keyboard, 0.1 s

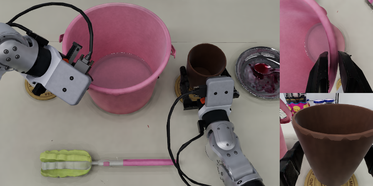R 137 606 333, -11 11 99, 99 1 11, 73. L -99 519 264, 54 84 9, -52 42 -74, 14. Camera 693, 0 91 42, 100 0 0

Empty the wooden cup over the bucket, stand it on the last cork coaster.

R> f4 x40 L> x14
